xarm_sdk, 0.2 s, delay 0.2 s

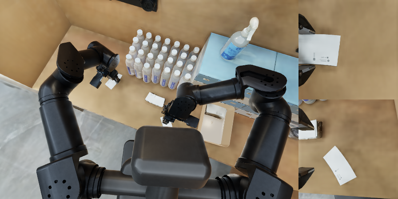R 277 -54 117, 15 7 -99, -94 33 -11, 72. L 490 298 58, -1 -1 -100, 49 87 -1, 60. Camera 111 37 962, 28 2 -96, 8 -100 0
right.set_servo_cartesian([276.5, -53.5, 117.1, -173.4, 6.5, -108.8])
right.set_gripper_position(577)
left.set_servo_cartesian([490.2, 298.2, 58.4, -179.4, -0.3, 150.9])
left.set_gripper_position(479)

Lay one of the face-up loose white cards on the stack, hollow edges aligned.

right.set_servo_cartesian([276.4, -53.5, 117.1, -173.4, 6.6, -108.7])
right.set_gripper_position(582)
left.set_servo_cartesian([488.9, 295.6, 74.1, -179.7, -0.5, 133.3])
left.set_gripper_position(435)
